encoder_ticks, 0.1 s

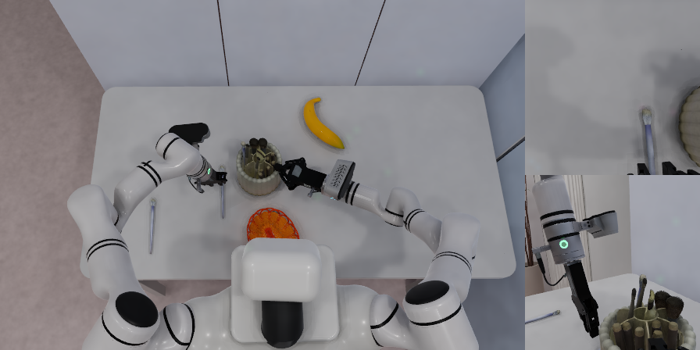R joints 34 98 -153 -46 14 -46 36, 412 -24 126, 46 85 -26, 88 -48 -1, 0. L joints -52 -92 131 62 112 65 -219, 402 146 50, 13 -16 -98, 0 -99 16, 20. Camera -35 30 1269, 35 -1 -94, -3 -100 0
2431,3158,312,1530,2212,1520,2462,0,1451,996,3535,2754,3325,2786,-444,20

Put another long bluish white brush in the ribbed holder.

2431,3158,312,1530,2212,1520,2462,0,1401,923,3520,2566,3297,2738,-343,21
